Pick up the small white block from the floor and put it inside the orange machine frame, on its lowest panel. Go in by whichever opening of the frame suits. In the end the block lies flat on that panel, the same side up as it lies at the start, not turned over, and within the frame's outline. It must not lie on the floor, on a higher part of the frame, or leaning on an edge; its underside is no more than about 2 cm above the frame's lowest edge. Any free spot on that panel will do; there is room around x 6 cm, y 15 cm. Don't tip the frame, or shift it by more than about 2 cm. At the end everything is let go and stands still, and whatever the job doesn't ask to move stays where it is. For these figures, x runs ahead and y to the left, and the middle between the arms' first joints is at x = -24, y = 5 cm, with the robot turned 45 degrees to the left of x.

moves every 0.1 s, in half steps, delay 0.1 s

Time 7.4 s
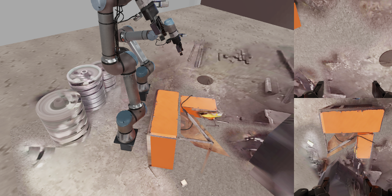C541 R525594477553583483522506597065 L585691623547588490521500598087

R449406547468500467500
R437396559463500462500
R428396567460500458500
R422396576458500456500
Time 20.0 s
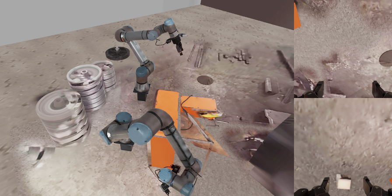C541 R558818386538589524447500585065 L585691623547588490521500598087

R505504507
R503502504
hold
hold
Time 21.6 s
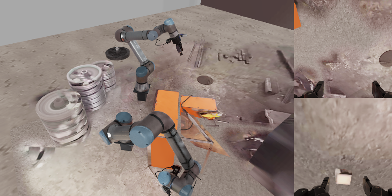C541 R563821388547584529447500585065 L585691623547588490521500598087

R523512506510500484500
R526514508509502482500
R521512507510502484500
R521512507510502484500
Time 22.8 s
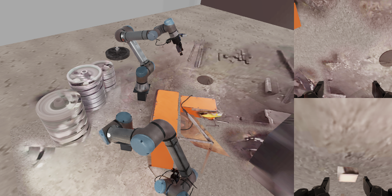C541 R571826391564567538449500586065 L585691623547588490521500598087

R502514500511502480500
R500512500508502485500
R500510500507502491500
R498508500503500495500
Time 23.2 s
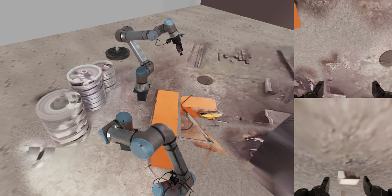C541 R571828391569560541449500586065 L585691623547588490521500598087

R498508500
R498508500
R498508498
R498508498
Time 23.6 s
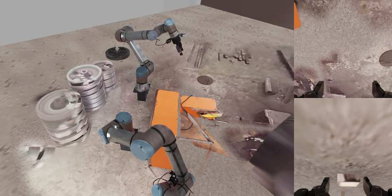C541 R571829391569559541449500586065 L585691623547588490521500598087

R498506498
R498508498
R498508500
R500500500
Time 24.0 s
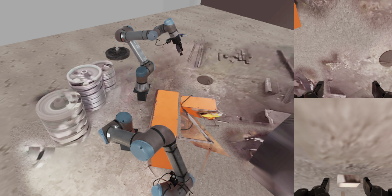C541 R571829391569559542449500586065 L585691623547588490521500598087

hold
R500498500
R498496500
R498494500
R498492500
R498492500
R498492500
R498492500
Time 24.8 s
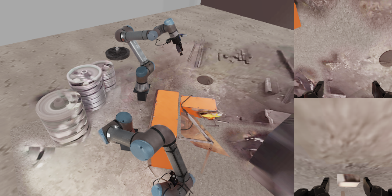C541 R571829391569559542449500586065 L585691623547588490521500598087

R498494500
R500496500
hold
hold
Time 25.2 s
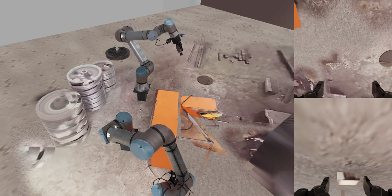C541 R571828391569559542449500586065 L585691623547588490521500598087

hold
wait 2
R500500500500500500460
R500500500500500500460
R500500500500500500460
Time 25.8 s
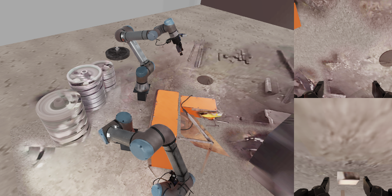C541 R571828391569559541449500586065 L585691623547588490521500598087

hold
R500500500500500500460
R500500500500500500460
R500500500500500500462
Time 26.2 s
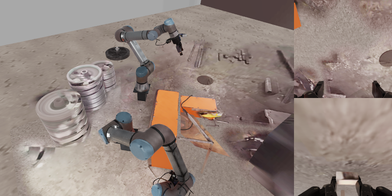C541 R571828391569559541449500586038 L585691623547588490521500598087

R500500500500500500462
R500500500500500500462
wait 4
R494472499498502502490
R487444496495506507490
R463408488487516516490
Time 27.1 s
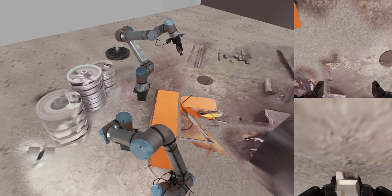C541 R571827391569559541449500586038 L585691623547588490521500598087

R442382481480524528490
R414370472473532535490
R391364466470536540490
R408396473477528532490
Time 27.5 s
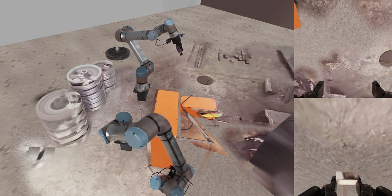C541 R564812388565570528458502591038 L585691623547588490521500598087

R400396470475530533490
R393396469475530535490
R380386463472534537490
R370376461468536540490
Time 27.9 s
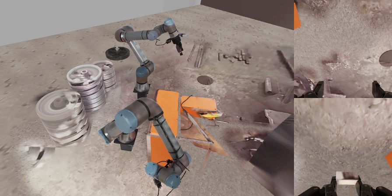C541 R553801385558580515468506595038 L585691623547588490521500598087

R397402469475530531490
R393398469475530533490
R391396468475532535490
R380384463472534537490
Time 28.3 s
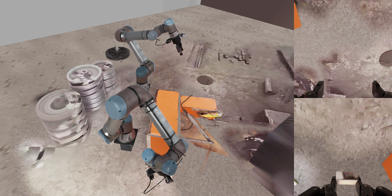C541 R538787380545589496481514597038 L585691623547588490521500598087

R370374461470536541490
R397400469475528533490
R428430480484520523490
R458460489490512512490
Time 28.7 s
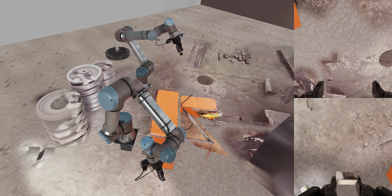C541 R524773376529594481491523597038 L585691623547588490521500598087

R479480495495506507490
R489492498
R494496499
hold
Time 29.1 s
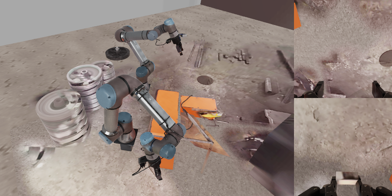C541 R522771375526594478493525597038 L585691623547588490521500598087

hold
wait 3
R494504499
R468514493503500504490
R426526484504502510490
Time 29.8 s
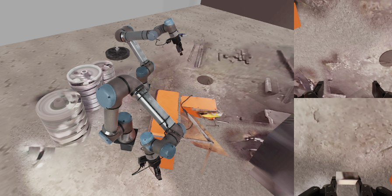C541 R521771375526594478493525597038 L585691623547588490521500598087

R375542479507504517490
R322558477510504525490
R273570488517506530490
R231580505522506535490
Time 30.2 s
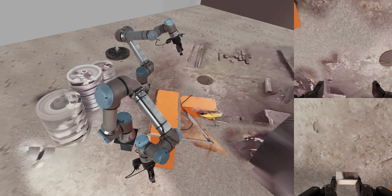C541 R505776372519596480492521597038 L585691623547588490521500598087

R283564512521506527490
R263566536525506526490
R245568565533506525490
R295554561527504518490
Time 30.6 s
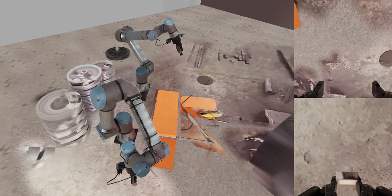C541 R480783373508599488493513599038 L585691623547588490521500598087

R274558593533504517490
R268556626538504512490
R316544610532504509490
R309544644539504504490
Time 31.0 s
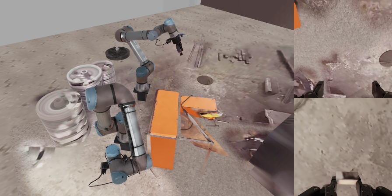C541 R452790383500600501494499600038 L585691623547588490521500598087

R316542673542506499490
R356532644534506496490
R363530671537506492490
R377524687538506485490
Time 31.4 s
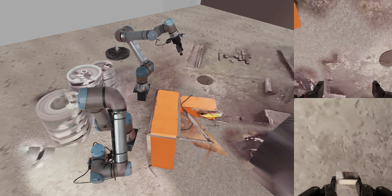C541 R429796403500598518496482598038 L585691623547588490521500598087

R389520707541508479490
R407516717540508475490
R432510708536508472490
R454506686530508471490
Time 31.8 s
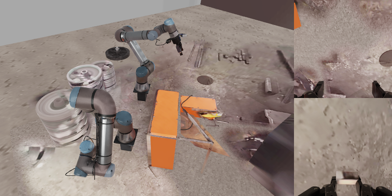C541 R415798427508594534497466594038 L585691623547588490521500598087

R473502653522508474490
R486500612515506481490
R494500572510504486490
R497500541505502493490
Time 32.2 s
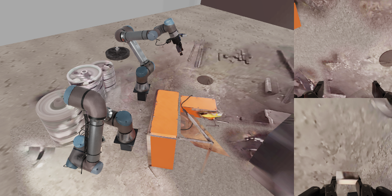C541 R412798443518590541496459591038 L585691623547588490521500598087

R500500522
R500500512
R499500506
R499500504
